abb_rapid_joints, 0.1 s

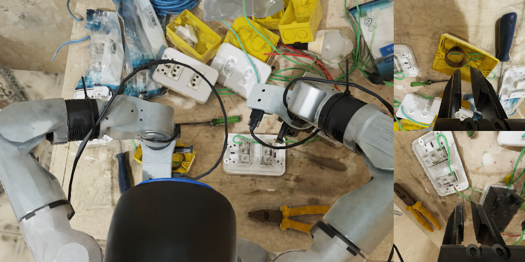R joints -102 -58 109 -2 65 52 35, 280 -170 92, -1 0 -100, 94 -34 -1, 12. L joints -92 51 -96 -17 9 -13 -69, 223 63 77, 0 0 -100, -4 100 0, 12. Camera 17 -15 883, 30 2 -95, 7 -100 0
T_ROB_R: MoveAbsJ [-102.4,-57.7,109.0,-2.2,64.8,52.1,34.9], vmax, fine, tool0;
T_ROB_R: g_MoveTo 11.6;
T_ROB_L: MoveAbsJ [-92.1,50.7,-96.1,-16.5,8.6,-13.4,-69.3], vmax, fine, tool0;
T_ROB_L: g_MoveTo 11.7;

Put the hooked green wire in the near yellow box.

T_ROB_R: g_MoveTo 10.6;
T_ROB_L: MoveAbsJ [-92.1,50.7,-96.1,-16.5,8.5,-13.4,-69.3], vmax, fine, tool0;
T_ROB_L: g_MoveTo 11.2;
